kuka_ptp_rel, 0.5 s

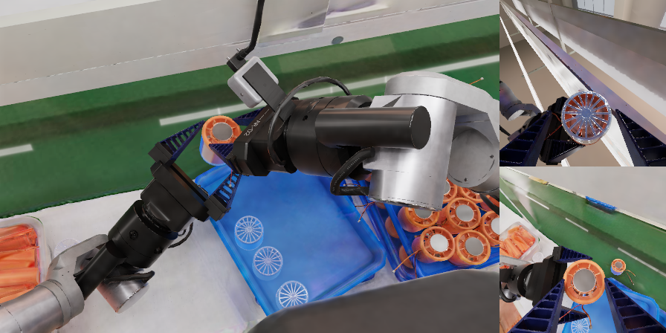R joints -54 -47 31 -129 -55 73 -53, 416 8 338, 51 60 -61, 67 -73 -16, 54. L joints -47 45 -84 -76 54 -68 -86, 419 17 297, 47 -79 40, 82 56 12, 86. Camera 144 31 885, 37 -8 -93, -21 -98 0

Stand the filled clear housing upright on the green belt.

R: PTP_REL {A1 1.01, A2 -0.03, A3 0.13, A4 -0.18, A5 0.93, A6 -0.28, A7 0.06}
R: GRIP(13.4)
L: PTP_REL {A1 3.46, A2 5.52, A3 -0.98, A4 -3.29, A5 -2.08, A6 -3.46, A7 0.51}
L: GRIP(83.9)
